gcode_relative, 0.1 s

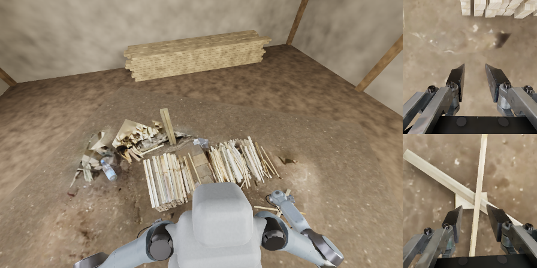R 203 -592 119, -1 -42 -91, -100 9 -3, 37. L 144 369 111, 40 13 -91, 29 -96 0, 29. Camera -67 44 1472, 63 -2 -78, -7 -100 -3

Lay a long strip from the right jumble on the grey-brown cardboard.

T1 G91 G1 X-2.1 Y-3.8 Z-5.1 A0.2 B0.4 C-0.8 S36.3
T2 G91 G1 X0.0 Y0.0 Z0.0 A0.0 B0.0 C0.0 S30.1
